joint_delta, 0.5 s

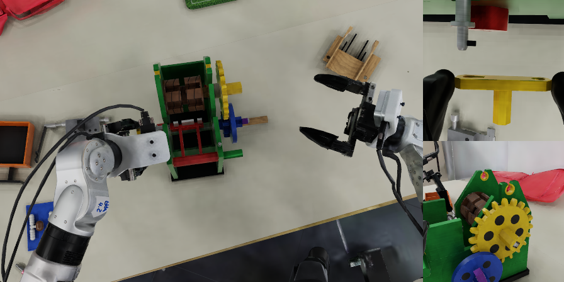R joints -19 -60 -6 4 66 6 58, 316 -174 207, 55 83 11, 83 -55 -1, 80. L joints -71 55 -45 6 0 26 -70, 359 100 99, 28 -39 -88, -93 10 -34, 55. Camera 149 32 835, 24 -7 -97, -27 -96 0

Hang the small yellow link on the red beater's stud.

R500500500500500500500501 L490495499490502511500460
